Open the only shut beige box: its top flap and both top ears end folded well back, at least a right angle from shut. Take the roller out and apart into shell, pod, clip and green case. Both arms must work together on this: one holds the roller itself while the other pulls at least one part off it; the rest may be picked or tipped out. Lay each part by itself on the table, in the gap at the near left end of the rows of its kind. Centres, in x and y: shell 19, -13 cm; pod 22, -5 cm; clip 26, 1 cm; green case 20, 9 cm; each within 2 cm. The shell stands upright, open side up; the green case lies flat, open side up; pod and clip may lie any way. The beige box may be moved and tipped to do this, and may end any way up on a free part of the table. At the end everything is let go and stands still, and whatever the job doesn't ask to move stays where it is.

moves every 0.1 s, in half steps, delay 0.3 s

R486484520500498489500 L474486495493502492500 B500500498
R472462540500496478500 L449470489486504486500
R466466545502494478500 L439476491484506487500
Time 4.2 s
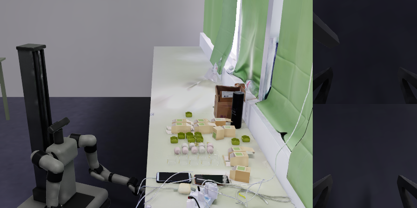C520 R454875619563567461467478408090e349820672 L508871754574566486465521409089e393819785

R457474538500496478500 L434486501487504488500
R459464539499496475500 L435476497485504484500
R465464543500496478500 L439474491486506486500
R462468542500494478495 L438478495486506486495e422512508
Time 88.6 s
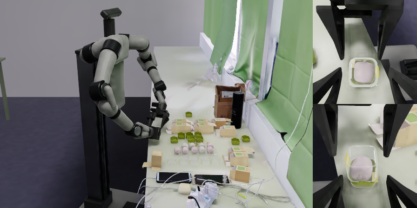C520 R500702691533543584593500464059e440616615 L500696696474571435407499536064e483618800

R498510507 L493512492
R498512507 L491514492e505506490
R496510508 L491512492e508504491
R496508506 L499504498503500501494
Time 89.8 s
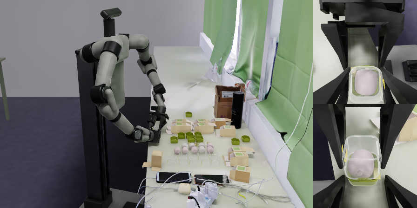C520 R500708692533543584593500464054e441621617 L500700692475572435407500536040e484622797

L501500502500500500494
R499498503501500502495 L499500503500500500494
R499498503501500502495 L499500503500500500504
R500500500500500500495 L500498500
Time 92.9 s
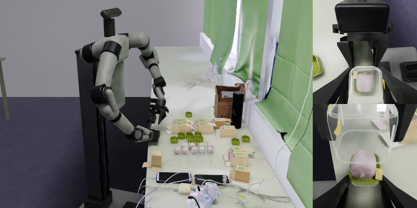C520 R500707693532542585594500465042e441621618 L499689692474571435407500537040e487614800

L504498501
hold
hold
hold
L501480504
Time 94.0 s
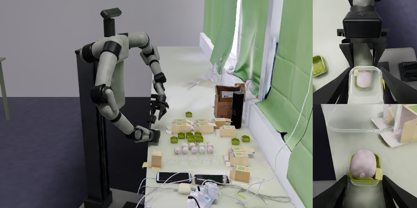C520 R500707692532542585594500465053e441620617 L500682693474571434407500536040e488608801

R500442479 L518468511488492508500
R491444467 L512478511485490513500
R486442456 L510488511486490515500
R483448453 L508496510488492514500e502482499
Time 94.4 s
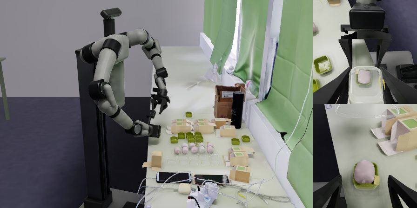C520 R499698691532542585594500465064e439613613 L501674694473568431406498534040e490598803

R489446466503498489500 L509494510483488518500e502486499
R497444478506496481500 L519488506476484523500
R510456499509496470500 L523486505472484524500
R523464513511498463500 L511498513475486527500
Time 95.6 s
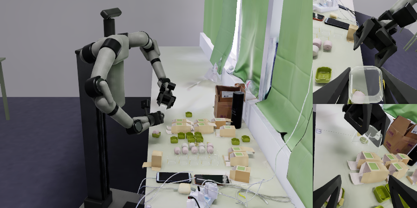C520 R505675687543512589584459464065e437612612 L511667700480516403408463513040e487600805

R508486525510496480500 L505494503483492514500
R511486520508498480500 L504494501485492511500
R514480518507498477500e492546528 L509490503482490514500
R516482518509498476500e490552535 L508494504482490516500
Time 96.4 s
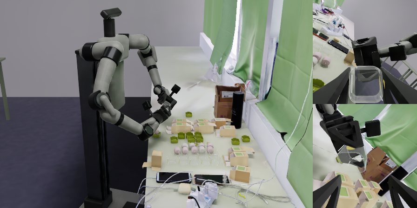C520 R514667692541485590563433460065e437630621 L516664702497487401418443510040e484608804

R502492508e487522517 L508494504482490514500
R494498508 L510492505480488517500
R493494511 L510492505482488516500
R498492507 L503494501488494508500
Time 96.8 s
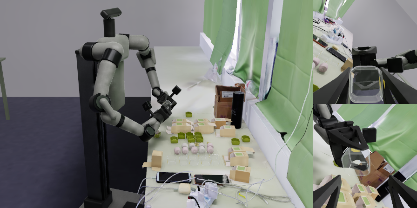C520 R515667694539481590559430459065e437634624 L518663703506475403424436512040e482612804

R498492507 L497496499
R499494504 L497496499
R499496503
hold
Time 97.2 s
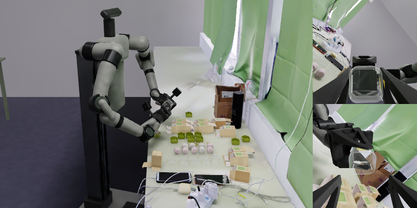C520 R514667695538480590560431459065e436635625 L520662704514468406430430514040e481614803

hold
hold
hold
hold
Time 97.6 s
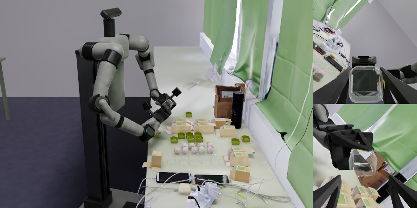C520 R514666695538480590559431459065e436635625 L520662704514467407429431514040e481615803

hold
R504496513 L500498500504504499506
R507492527 L500498500506506500500
R508494525 L500500500506506500500
R507496521
R508500518
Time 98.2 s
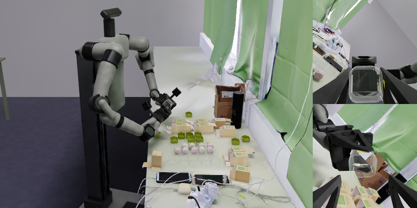C520 R514666695537480590559430460065e436635625 L520662704514466407429431514040e481615803

R506496523
R504496518e494508508
R504500513499502503495e492508509
R508500512499502503495
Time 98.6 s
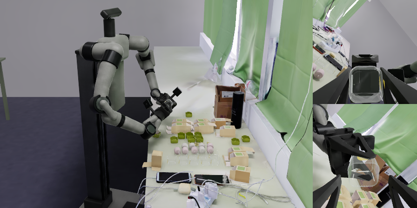C520 R516665700537479590559430460065e437636626 L520662704512467406430431515040e481614803

R508498512500502500493
R508496512
R508498512
R504500507498502501492
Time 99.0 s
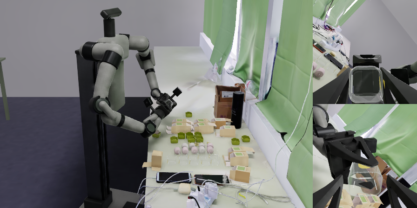C520 R516664704537479591560431460059e436638628 L520662704512469406430431514040e482614803

R503502503498502501495
R501504502498500501492
R502504499498500501492
R502504499498500501492
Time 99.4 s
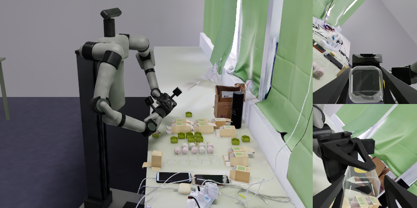C520 R517663705538478590559431459050e436638629 L520662704512469406429431514040e482614803

R502502499500502500492
R502500499500502500495
R502500499500500500495
R501502497501500502506
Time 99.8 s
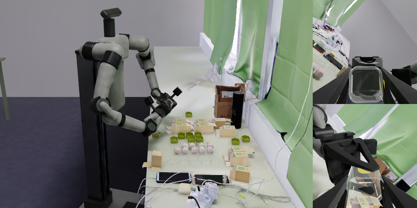C520 R517663706537479590559431459042e436638629 L520662704511468406429431515040e482614803

hold
hold
hold
hold
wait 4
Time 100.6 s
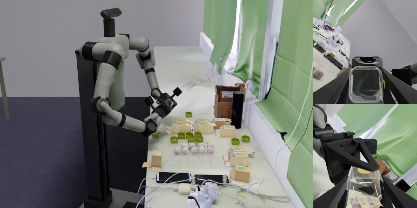C520 R517663706537479590560431459042e436638629 L520662704512469406429431514040e482614803

hold
L500498500500500500522
L500498500500500500522
L500498500500500500515
R501494502
R501494502
R501496502
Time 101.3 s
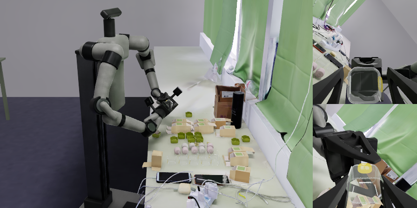C520 R517664705538479590560431459042e436638629 L520662704512469406429431514060e482613803

hold
R492502482 L499502509
R483506461 L498504520
R479512442496502501500 L497506524
R481520430491504505500 L498510526
R488520437483504512500 L500510525501498497500
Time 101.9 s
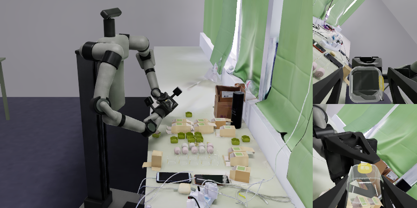C520 R516663705537478590560431459042e436638628 L520662704511469406429431515061e482613803

R498516444476506516500 L500510525503500495500
R504516448468506519500 L499510523510504491500
R503518453465504522500 L497512522516508484500
R503522451464504524500 L496512520521512481496
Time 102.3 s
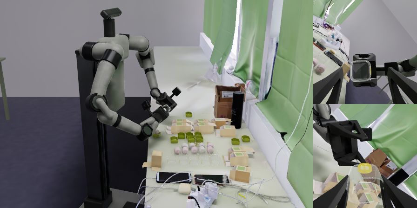C520 R513667692541488590563432462042e433631622 L519664709510469405429431515061e481612804

R505518450465506522500 L502512520524512477500
R507516449465506522500 L504512518525514475494
R505518452465506522500 L502514518525514475500
R505516450465506522500 L500514519524514475495
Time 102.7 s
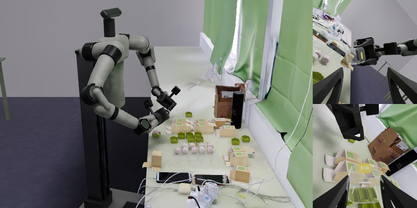C520 R515671683544515588572435475042e431618613 L517667712500479402423437513059e482608805

R505516450466506524500 L500514519524512477500
R505516450466504524500 L502514518524512477500
R507514451465504522500 L499512517524514475500
R505514452465506522500 L498510513524514475495
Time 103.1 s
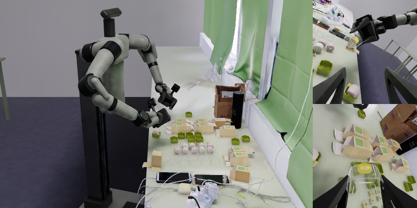C520 R516675674544542579581443486042e430606608 L515670716488497401415449512052e484602806

R504514454467506521500 L499510515524514477495
R505514452468506523500 L499510517524514477494
R505514452466506524500 L499512517524514477500
R506512454467506521500 L499512515524514477500
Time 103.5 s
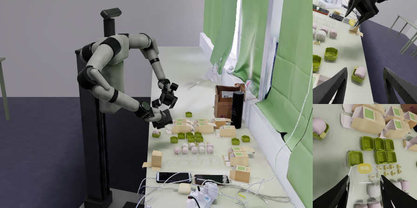C520 R517679664538566565589455495042e431598606 L514673719479517404409462513048e485597807

R507510458467504521500 L499510515524514477500
R507512458467504521500 L499510517524514475495
R509510463469504521500 L499510517524514475495
R509512463467504521500 L499512517524514477494
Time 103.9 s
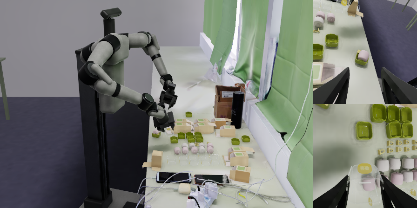C520 R518683653527585544595470499042e433594605 L513677722473537411405474518043e486591807

R510512459467506521500 L497512516522514478500
R512514458469506521500 L497512516522514478500
R509518457471506520500e533524510 L497512516524514477500
R507532470478504516500e529532512 L497510516524514477495
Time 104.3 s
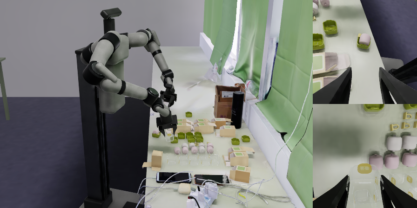C520 R519686644514596522599486501042e438594606 L513680726472556422404487525036e486586808

R507542483485502511500 L499510517522514478495
R501552491492502507500 L499506511514508485500
R496550501 L501500504504502494500
R496544506
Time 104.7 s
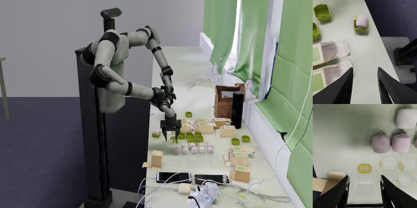C520 R521690636503600504600497499042e443598608 L511683729475572436406497534032e486582808

R499530503 L500498500502500499500
R499524504
R503520503
R501520502
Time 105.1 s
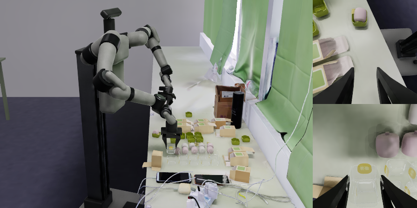C520 R520699635500600501600500497042e446603610 L511683730476576439407500536031e486580808

R501518504
R501514502
R503514501
R503514501
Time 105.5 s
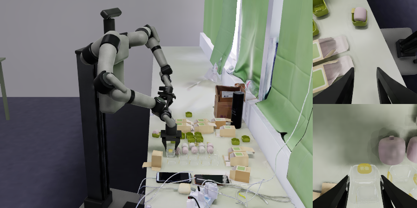C520 R520703636499600501600501498042e447605611 L511683730476576440407500536031e486580808

R503514501
R505508503
R504504501
hold
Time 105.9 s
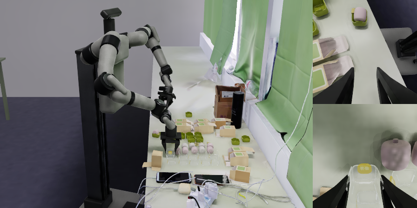C520 R519705636499600501600501498042e447607612 L511683730476576440407499536031e486580808

hold
hold
hold
hold
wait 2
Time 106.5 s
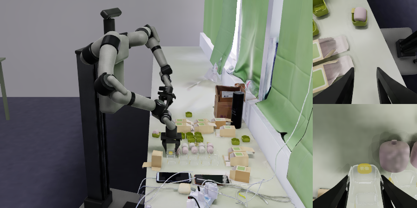C520 R520706636500600501600500498042e447607612 L511683730477576440407499536031e486580808

hold
R498500501500500500514
R498500501500500500511
R500500500500500500507
R502496499
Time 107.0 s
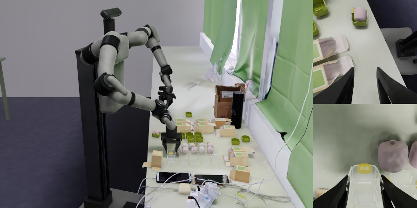C520 R520706636500600501600500498044e447608612 L511683730477576440407500536031e486580808

R502496499
R502496499
R502470499
R502444499
R503426501
R496428495
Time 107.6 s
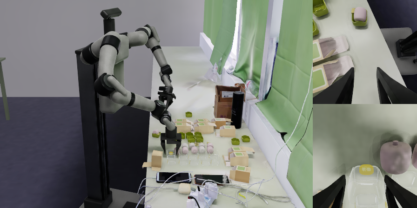C520 R520706636500600501600500498053e447607612 L511683730477576440407500536031e486580808

R483446518499506503500
R477458539499510503500
R472480562499510504500
R470494569501512504500
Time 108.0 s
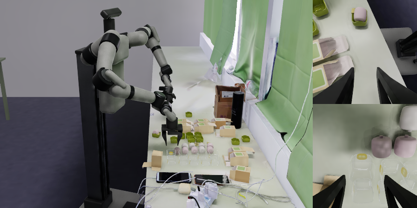C520 R521693637502600501600498498053e446601610 L511683730477576440407500536031e486580808

R476498567501510502500
R478498574503510501500
R474504576501512502500
R475504580501510502500
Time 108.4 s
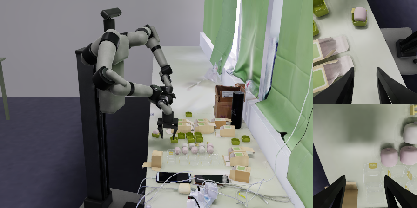C520 R516690647501600500599499490053e446601610 L511683730477576440407500536031e486580808

R484500556
R488498552502506499500
R481502557500512500500
R472504581503510501500
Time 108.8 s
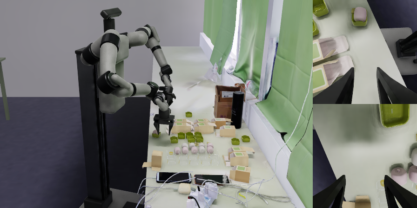C520 R511691661499600500599501484053e450607614 L511683730477576440407500536031e486580808

R484500560504506499500
R488498552502506499495
R481500557500512500495
R476504573501510502500
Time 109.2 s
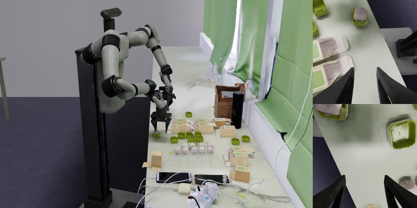C520 R508692672499600500597501477053e454612618 L511683730477576440407500536031e486580808

R482502554503506501500
R490502539500506500500
R487502532497508499500
R485504538
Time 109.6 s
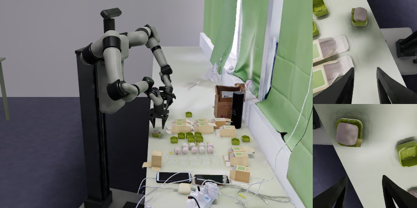C520 R505692682500600500596501472047e458618624 L511683730477576440407500536031e486580808

R487502532501504502500
R490502520499506503500
R489496516499506503500
R493488517e531478505 L499492496
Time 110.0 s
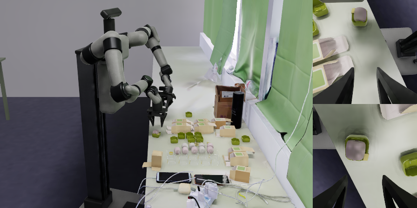C520 R503693690501600500595499469047e461622629 L511683730477577440407500536031e486580808

R494492515501504502500e537482503 L503498497
R501494510e533492504 L502506499
R506494513499504498500e523502507 L502506499
R504502507 L502508499
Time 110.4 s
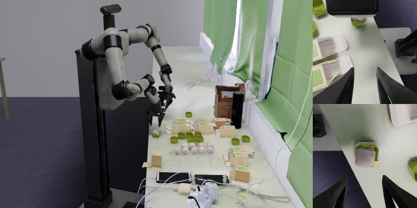C520 R500694694499600500594501466047e462620632 L511683731476577440407499536031e486579808

R499504498 L499506504
R498502494
R501502496
R501502496
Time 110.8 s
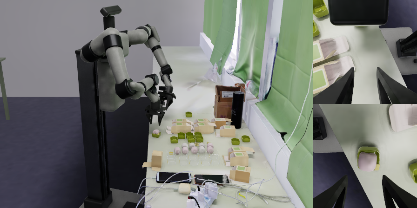C520 R500693696500600501594501465047e466619633 L511683730477576440407500536031e486580808

R501502496
hold
hold
hold
